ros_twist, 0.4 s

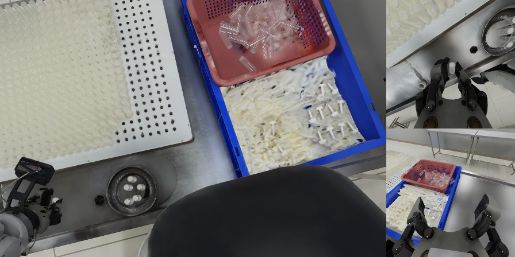R 354 -446 251, 90 36 -25, 37 -93 1, 121. L 238 342 90, 29 -16 -94, -47 -88 1, 13. Camera 189 28 936, 17 -4 -98, -21 -98 0

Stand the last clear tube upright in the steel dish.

right_twist: {linear: {x: 0.000, y: 0.000, z: 0.000}, angular: {x: 0.00, y: 0.00, z: 0.00}}
right_gripper: {position: 0.121}
left_twist: {linear: {x: 0.019, y: -0.095, z: 0.042}, angular: {x: -0.36, y: -0.29, z: -1.80}}
left_gripper: {position: 0.000}
